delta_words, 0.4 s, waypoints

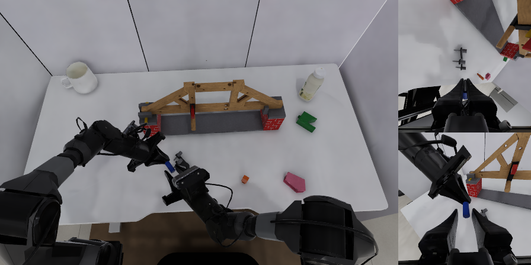R -87 705 222, -61 34 71, 79 21 58, 29. L -117 710 265, 61 79 2, 68 -54 50, 5. Camera 834, -2 90 44, 100 2 0

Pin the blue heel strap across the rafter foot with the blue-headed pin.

R down 3 away 2 tipnear 1 close 1 L right 0 tipaway 0 close 5
